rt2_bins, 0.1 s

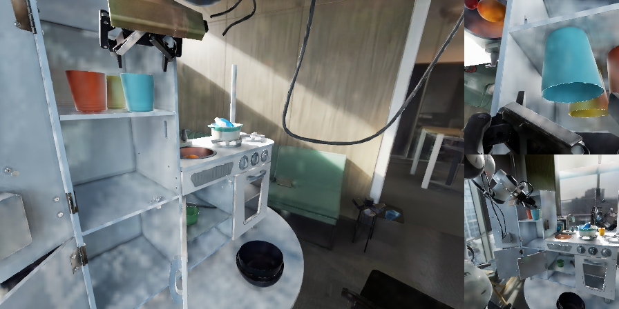R 633 237 699, 70 -17 -70, 22 98 -1, 87. Camera 131 413 643, 71 -65 -27, -67 -75 4

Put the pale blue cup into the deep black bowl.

0 131 127 125 128 128 128 1
